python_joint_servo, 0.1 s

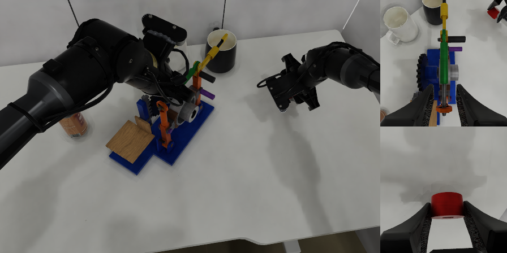R joints 2 120 -81 -7 32 -101, 483 -286 52, 38 -4 -92, 87 36 34, 42. L joints -38 104 -95 2 54 1, 384 24 228, 40 -30 -87, -62 -79 -1, 29. Camera 24 15 687, 50 -4 -86, -8 -100 0
right.servo_j([0.042, 2.090, -1.421, -0.129, 0.557, -1.771])
right.gripper.move(0.042)
left.servo_j([-0.660, 1.819, -1.659, 0.041, 0.945, 0.010])
left.gripper.move(0.029)

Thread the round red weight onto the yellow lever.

right.servo_j([0.025, 2.050, -1.348, 0.112, 0.552, -1.793])
right.gripper.move(0.000)
